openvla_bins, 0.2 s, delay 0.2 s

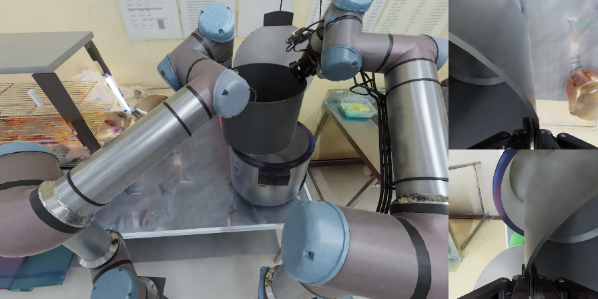R 275 -256 714, 1 20 98, -100 9 -1, 5. L -16 -232 712, 0 9 100, -100 8 -1, 5. Camera 916, 0 -69 -72

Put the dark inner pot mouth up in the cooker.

134 127 128 128 128 128 0 134 127 129 128 128 128 0
